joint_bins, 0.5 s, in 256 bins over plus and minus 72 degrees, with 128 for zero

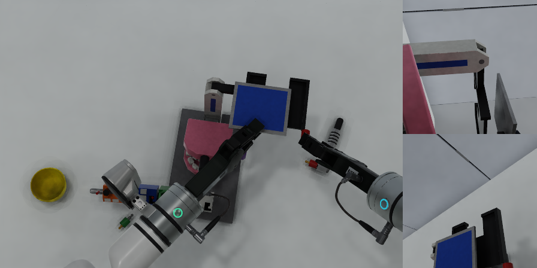R joints 11 70 -131 -117 29 26 84, 373 -145 182, 62 48 -63, -8 -75 -65, 29. L joints -19 -115 154 62 -56 43 -67, 396 -56 188, 74 -67 1, 0 1 100, 3. Camera 91 13 1029, 33 1 -94, 3 -100 0

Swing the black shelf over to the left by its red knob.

132 135 126 136 126 128 127 0 128 149 130 136 129 133 114 0
